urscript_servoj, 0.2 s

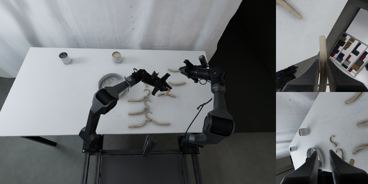R joints -11 85 -70 50 59 4, 382 -233 276, 56 53 -63, -32 -57 -76, 22. L joints -44 119 -96 -64 48 -30, 309 -167 180, -5 -84 -54, 45 -50 74, 12. Camera -165 25 1021, 47 0 -89, 3 -100 1
servoj([-0.1918, 1.4809, -1.2255, 0.8688, 1.0310, 0.0784]) # right
rq_move(199) # right
servoj([-0.7711, 2.0798, -1.6829, -1.1203, 0.8418, -0.5302]) # left
rq_move(224) # left

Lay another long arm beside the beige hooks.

servoj([-0.1355, 1.7330, -1.4768, 0.6263, 1.0612, -0.3621]) # right
rq_move(200) # right
servoj([-0.8513, 1.9875, -1.4573, -1.0815, 0.6780, 0.0610]) # left
rq_move(255) # left
